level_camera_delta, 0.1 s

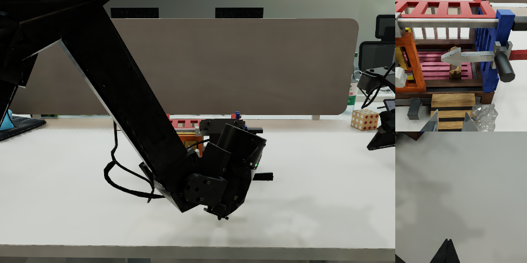R 300 203 525, -37 77 52, 82 1 57, 0. L 47 275 583, 4 27 96, 100 -1 -4, 22. Camera 343, 0 32 95, 100 0 0

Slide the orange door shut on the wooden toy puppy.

R500500500500500500500 L477481475498500501495
